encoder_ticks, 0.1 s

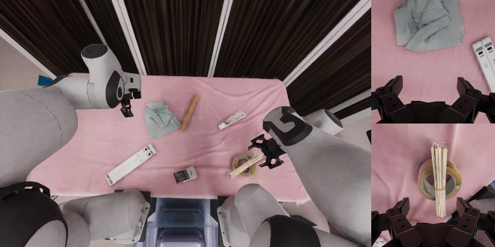R joints -50 -25 29 -167 28 122 -31, 237 -313 140, -20 33 -92, -86 -51 1, 73. L joints 12 -12 -10 -149 -3 136 38, 423 268 200, -1 0 -100, -98 -20 1, 84. Camera 93 6 871, 36 1 -93, 5 -100 1
1476,1767,2377,149,2370,3431,1694,73,2187,1909,1935,355,2015,3597,2482,84

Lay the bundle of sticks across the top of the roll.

1500,1694,2403,171,2410,3412,1811,85,2187,1909,1935,355,2015,3597,2482,85
